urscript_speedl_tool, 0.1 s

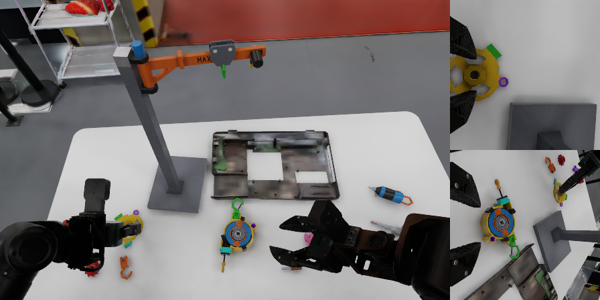R 85 720 241, -64 67 37, 51 1 86, 51. L -317 825 315, 2 89 45, 100 0 -4, 45. Camera 845, -4 82 56, 100 5 0

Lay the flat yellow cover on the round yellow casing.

speedl(in_tool([0.000, 0.000, 0.000, 0.00, 0.00, 0.00]), a=5) # right
rq_move(120) # right
speedl(in_tool([0.001, 0.004, 0.021, 0.00, 0.00, 0.00]), a=5) # left
rq_move(144) # left
